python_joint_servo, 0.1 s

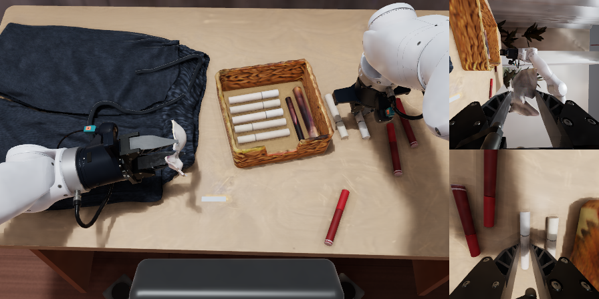R joints 3 -77 -76 -45 -32 -43 -9, 552 -258 18, 11 2 -99, -17 99 0, 14. L joints 38 -39 10 -68 -120 37 -70, 388 93 155, 14 -98 13, -2 13 99, 38. Camera 8 3 851, 48 1 -88, 0 -100 -1
right.servo_j([0.049, -1.339, -1.325, -0.787, -0.554, -0.743, -0.162])
right.gripper.move(0.014)
left.servo_j([0.655, -0.674, 0.175, -1.185, -2.100, 0.651, -1.228])
left.gripper.move(0.038)

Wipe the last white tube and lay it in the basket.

right.servo_j([0.124, -1.301, -1.316, -0.845, -0.512, -0.782, -0.164])
right.gripper.move(0.000)
left.gripper.move(0.000)
